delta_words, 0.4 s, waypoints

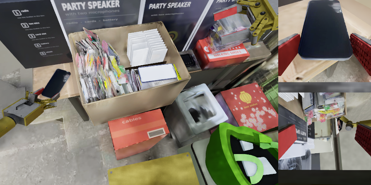R 242 301 345, -85 53 -2, -1 -6 -100, 81. L -335 734 331, 25 56 79, 96 -1 -29, 71. Camera 749, 10 90 43, 99 -11 0

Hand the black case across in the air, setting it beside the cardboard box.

R left 1 down 2 near 1 tipaway 0 open 1 L down 3 tipaway 0 close 7
